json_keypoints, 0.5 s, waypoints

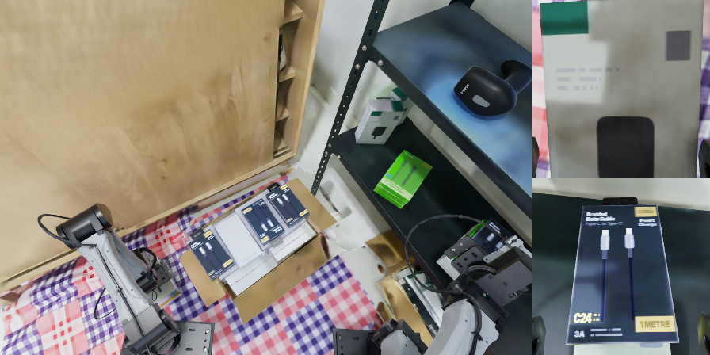R 188 -477 529, 50 -60 -62, -77 -64 0, 97. L 180 419 116, 19 25 -95, 64 -76 -7, 97. Camera -8 31 1226, 49 1 -87, 4 -100 2
{"right": {"points": [127.6, -404.4, 602.6, 233.0, -439.3, 528.3, 143.0, -514.7, 528.9]}, "left": {"points": [157.3, 389.3, 230.0, 217.6, 374.4, 111.7, 141.9, 463.8, 120.1]}}

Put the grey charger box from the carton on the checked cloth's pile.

{"right": {"points": [127.5, -404.4, 602.6, 233.3, -439.0, 528.4, 142.8, -515.0, 529.0]}, "left": {"points": [161.3, 391.0, 290.1, 222.7, 376.2, 172.2, 147.2, 466.8, 180.8]}}
